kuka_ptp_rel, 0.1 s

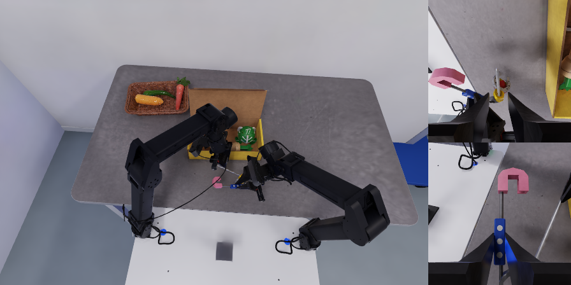R joints 35 79 46 -33 -45 -59, 162 -38 101, -20 73 -65, 97 24 -3, 14. L joints -43 108 97 -76 21 -121, 232 14 141, -23 -30 -93, 96 -22 -16, 24. Camera -160 45 957, 50 2 -86, 7 -100 2

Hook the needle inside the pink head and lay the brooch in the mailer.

R: GRIP(0.0)
L: PTP_REL {A1 -0.31, A2 0.06, A3 -1.85, A4 1.97, A5 0.09, A6 -0.51}
L: GRIP(23.2)
